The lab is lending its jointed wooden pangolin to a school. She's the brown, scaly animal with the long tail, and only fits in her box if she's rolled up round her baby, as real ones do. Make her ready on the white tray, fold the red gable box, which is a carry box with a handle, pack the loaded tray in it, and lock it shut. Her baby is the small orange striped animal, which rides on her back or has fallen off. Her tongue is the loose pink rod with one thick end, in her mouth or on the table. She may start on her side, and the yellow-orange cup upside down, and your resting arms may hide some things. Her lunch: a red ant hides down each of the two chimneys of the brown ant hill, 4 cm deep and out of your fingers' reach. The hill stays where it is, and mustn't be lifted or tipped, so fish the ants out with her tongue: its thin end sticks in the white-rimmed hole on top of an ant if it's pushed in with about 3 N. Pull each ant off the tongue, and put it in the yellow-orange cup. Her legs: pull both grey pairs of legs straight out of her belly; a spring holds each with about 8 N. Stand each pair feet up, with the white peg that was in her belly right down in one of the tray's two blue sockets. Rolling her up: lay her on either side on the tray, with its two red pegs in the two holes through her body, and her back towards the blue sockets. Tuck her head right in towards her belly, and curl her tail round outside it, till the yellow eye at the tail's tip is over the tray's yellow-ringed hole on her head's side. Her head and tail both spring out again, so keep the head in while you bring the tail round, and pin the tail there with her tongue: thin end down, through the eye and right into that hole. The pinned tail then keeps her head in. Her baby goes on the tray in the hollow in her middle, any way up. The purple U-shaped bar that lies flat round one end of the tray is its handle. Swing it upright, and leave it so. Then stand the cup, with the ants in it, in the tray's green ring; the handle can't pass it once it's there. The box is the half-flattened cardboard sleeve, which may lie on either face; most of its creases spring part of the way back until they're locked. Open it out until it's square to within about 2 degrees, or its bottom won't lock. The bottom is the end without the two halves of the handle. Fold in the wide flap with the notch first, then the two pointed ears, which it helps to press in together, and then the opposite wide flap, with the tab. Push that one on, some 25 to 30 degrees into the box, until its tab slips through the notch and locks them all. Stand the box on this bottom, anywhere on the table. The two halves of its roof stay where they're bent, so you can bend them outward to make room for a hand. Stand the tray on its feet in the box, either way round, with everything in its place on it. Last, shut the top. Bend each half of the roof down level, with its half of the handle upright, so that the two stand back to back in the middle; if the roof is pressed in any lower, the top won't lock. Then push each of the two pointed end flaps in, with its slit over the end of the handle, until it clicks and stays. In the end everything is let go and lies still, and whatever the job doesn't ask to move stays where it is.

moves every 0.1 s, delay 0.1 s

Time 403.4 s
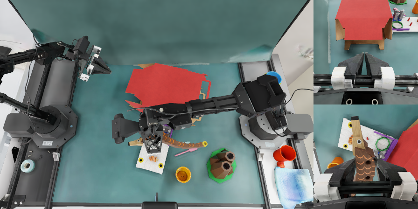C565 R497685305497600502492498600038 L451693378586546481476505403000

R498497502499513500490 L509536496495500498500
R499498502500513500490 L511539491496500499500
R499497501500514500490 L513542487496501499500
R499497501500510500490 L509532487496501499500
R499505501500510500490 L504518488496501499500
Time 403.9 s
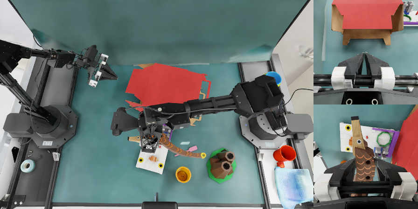C565 R497685305499600502513499599038 L456708380588544480477503403000

R499512501500513500490 L501507490497501499500
R499525501500509500490 L500503490
R501534502500504499490 L500502490
R501535502 L499503490
R501525503 L500502490
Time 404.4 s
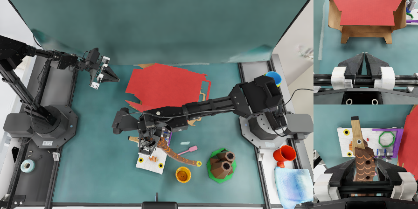C565 R497693305499600501525499597038 L456711380588544481477503403000

R502521503 L500502490497501500500
R502519503 L500502490
R502517503 L500501490497502499500
R502512502 L499502490497502499500
R502510502 L499501490497501499500
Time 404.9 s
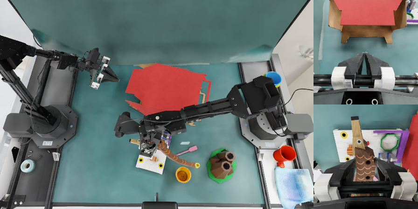C565 R497701305499600501525499597038 L456711380588544481477503403000

R502510502 L500502490
R502511503 L500502490497501500500
R502510502 L500501490
R502510502 L499501490497501499500
R502510503 L499501490497502499500
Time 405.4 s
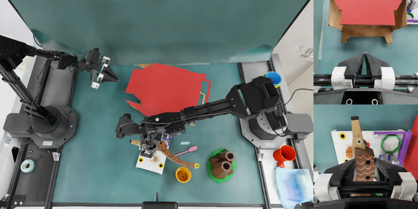C565 R497705305499600501525499597038 L456711380588544481477503403000

R502507502 L499501490497502499500
R502504503 L500501490497502499500
R502502503 L500501490
R502502503 L500501490
R502503503 L500501490
R502502503 L500501490
R502502502 L500501490
R501501502 L500501490
R502501502 L499501491
R502501503 L499501491
R502501502 L500501491
R501501502 L500501490
R502501502 L500501490
R501500502 L500501491
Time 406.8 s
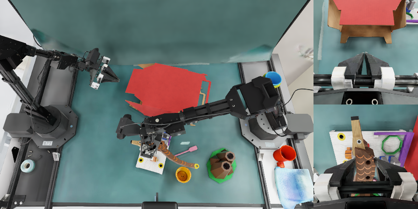C565 R497707305500600501525499597038 L456711379587544480477503403000

L500501490
L500501490
R501501502 L500501491
L500501491
L500501491
L500501491
L500501491
L499502492
L500501494
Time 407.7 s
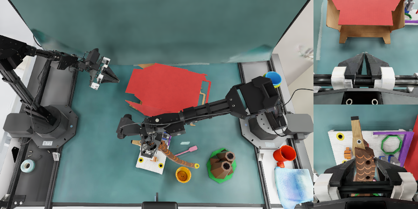C565 R498707305500600501525499597038 L456711378588544479476501403000

L500500496
L500500497
L500500498
L500500498
R499503502 L500500498
R498507504500498501490 L500500498
R499507504 L500500498
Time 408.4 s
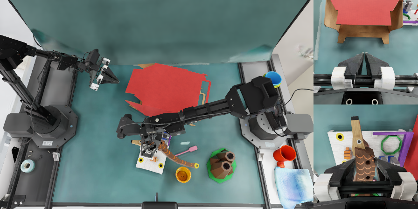C565 R497707306500600501525499597038 L456711378588543479476500403000

R500507503
R500508500
R499509499
R500511500
R501509500
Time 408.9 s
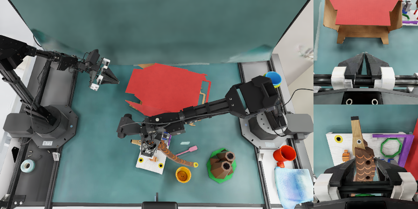C565 R497709306498600501525500597038 L456711377588543478476500403000

R501511500
R500511500
R501511499
R501509500
R501506500
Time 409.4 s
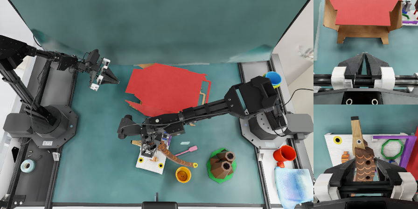C565 R497712306498600501525500597038 L456711377588543478476500403000

R501506500
R501505500
R501505500
R501505500
R501505500
R500505500
R500504500
R500503499
R501502499
R500502499
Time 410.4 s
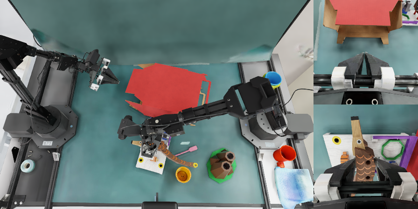C565 R497713307499600501524499597038 L456711377588543478476500403000

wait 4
R501501498500501499490
R501501497
R500500497
R500499498
R499498498
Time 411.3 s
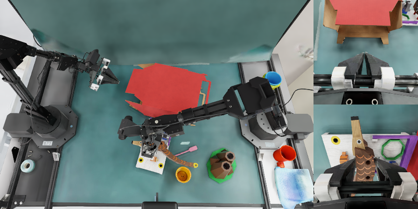C565 R497714307500600501525499597038 L456711377588543478476500403000

R499501498
R499504498
R499506498
R500508498
R501509498
R502510499
R502510499
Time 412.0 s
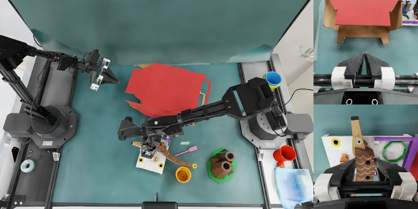C565 R497716306499600501525499597038 L456711377588543478476500403000

R502510499
R501510499
R501510499
R502507499
R501504499
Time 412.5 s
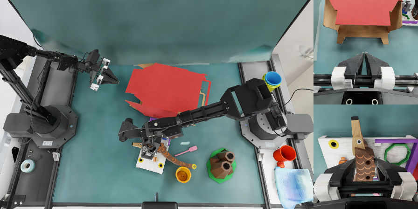C565 R497719306499600501525499597038 L456711377588543478476500403000

R501503499
R502505499
R502504499
R501504500
R501504499
R502504499
R502505499
R502504499
R501503499
R501504500
R502504499
R501503500
R502504499
R501503499
R501504500
R501504499
R501504500
R502505499
R501504499
R501503499
R502504499
R502503499500500500514
R501503500500501500510
R501502499500500500508
R502501499
R502501500
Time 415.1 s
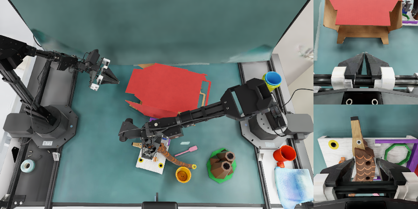C565 R497720306499600501525499597047 L456711377588543478476500403000

hold
R501489499
R501476499
R500465499
R496456498
R495450499499501504500
R497449500500500504500
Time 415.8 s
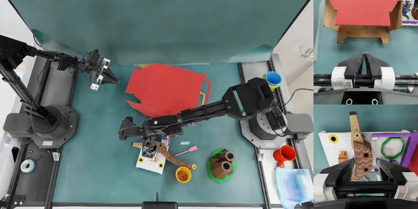C565 R499713307503600502525498597047 L456711377588543478476500403000

R501441508500500506500
R505434516501500508500
R508432528501500510500
R510435537501500510500
R512453543501501509489
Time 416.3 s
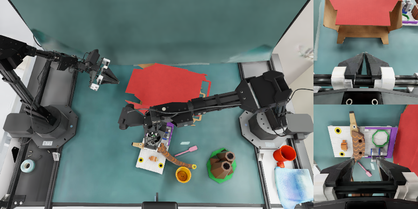C565 R501692312496600503524498597047 L456711377588543478476500403000

R513471544501501507489
R512482542501500506493
R511487542501500506488
R511490542501500506489
R511492543501501506493
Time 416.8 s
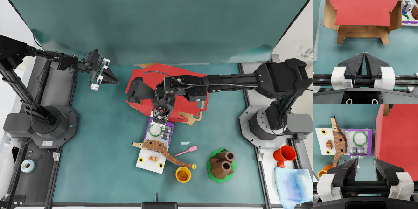C565 R505683330488599504523499597029 L456711377588543478476500403000

R511494543501501506488
R511494543501501506489
R511495541501500506494
R511495542501500506491
R510494541501501506492
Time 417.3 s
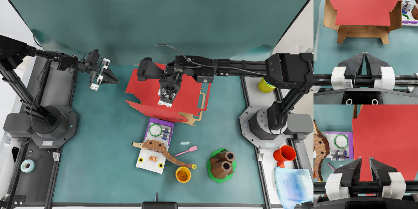C565 R510682348482598506523498597013 L456711377588543478476500403000

R510495540501501506500
R507495527500501504500
R505502519500501504495
R504509515500500503495
R503512513500500503500
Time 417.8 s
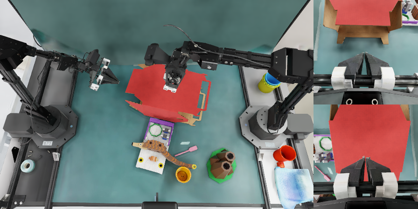C565 R513683362477597507523499597000 L456711377588543478476500403000

R503508511
R502508506
R500508502
R500508501
R500508501
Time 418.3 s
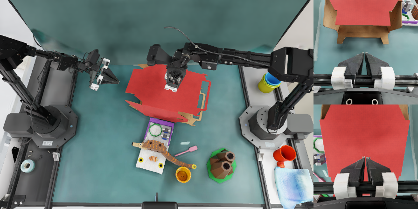C565 R514688365476597507523499597000 L456711377588543478476500403000

R500509501
R500509501
R500510501
R500508501
R500506501
